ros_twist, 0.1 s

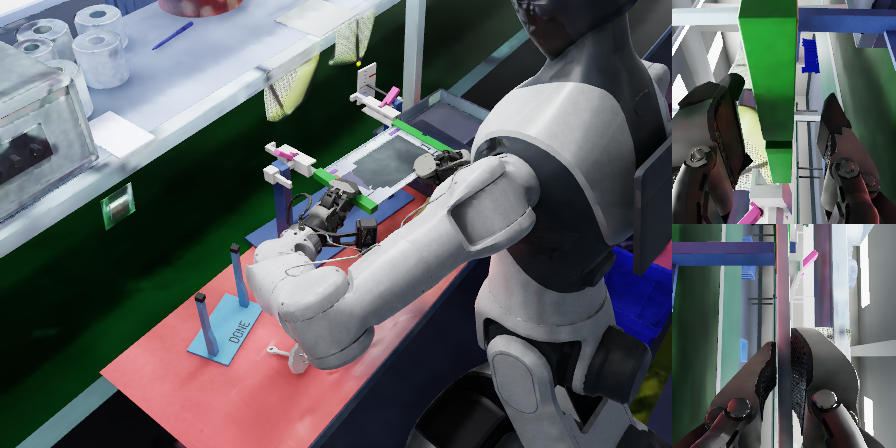R 270 23 296, 60 80 0, 0 0 100, 7. L 331 168 289, 17 -99 1, -2 -2 -100, 40. Camera -311 890 1140, 49 -52 -69, -73 -69 0

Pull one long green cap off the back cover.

right_twist: {linear: {x: 0.000, y: 0.000, z: 0.000}, angular: {x: -0.01, y: -0.02, z: 0.01}}
right_gripper: {position: 0.000}
left_twist: {linear: {x: 0.013, y: -0.040, z: -0.005}, angular: {x: 0.00, y: 0.00, z: 0.00}}
left_gripper: {position: 0.040}
